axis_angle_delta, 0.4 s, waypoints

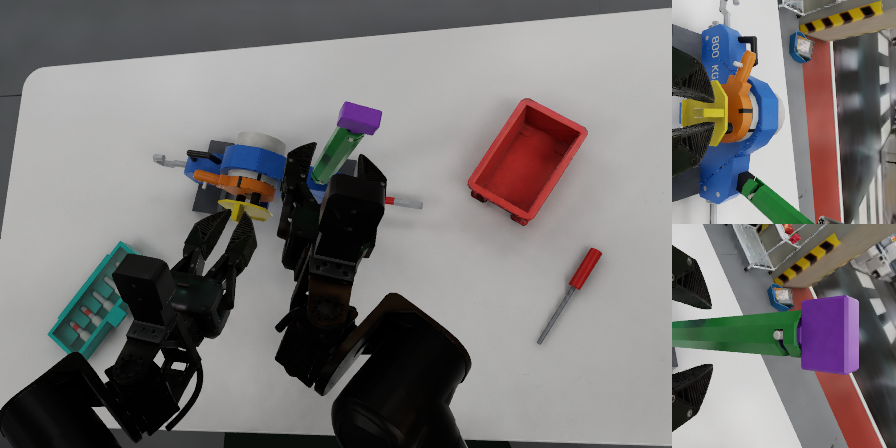R 554 -59 198, 87 6 -50, -15 -91 -37, 53. L 494 88 125, 86 -13 -50, -15 -99 0, 20. Camera 308 -204 862, 23 20 -95, 5 -98 -20

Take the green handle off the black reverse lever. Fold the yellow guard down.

right position: 0.1 0.2 0.2; rotation: -0.32 0.05 0.94 0.3; gripper: 0.0
left position: 0.0 -0.1 0.0; rotation: 0.81 -0.56 0.15 0.2; gripper: 0.4
